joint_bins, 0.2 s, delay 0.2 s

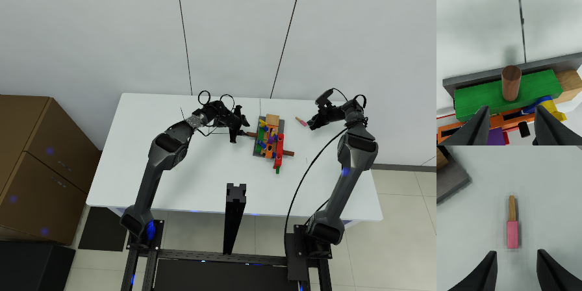R joints -19 130 -100 37 53 -83, 512 -375 59, 37 35 -86, 70 -72 1, 35. L joints -30 134 -111 -38 49 -88, 429 -65 91, 11 -63 -77, 96 -14 25, 39. Camera -179 21 1016, 49 3 -87, 4 -100 -1

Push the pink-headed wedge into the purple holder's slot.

130 132 127 129 124 127 90 128 128 128 128 128 128 101
